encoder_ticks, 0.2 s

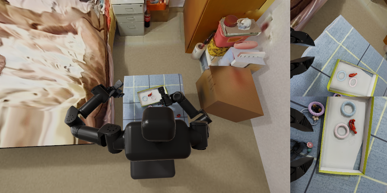R joints -19 -27 36 -99 -93 74 -63, 354 -115 76, 20 8 -98, 36 -93 0, 64. L joints -45 67 -63 -109 47 50 -20, 437 259 154, 27 -35 -90, -81 -59 0, 27. Camera -38 59 1440, 32 -1 -95, -5 -100 -1
1828,1744,2455,922,989,2886,1328,64,1531,2807,1329,804,2583,2620,1819,27

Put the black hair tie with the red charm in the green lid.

1837,1705,2472,904,960,2869,1321,64,1531,2807,1329,804,2583,2620,1819,28
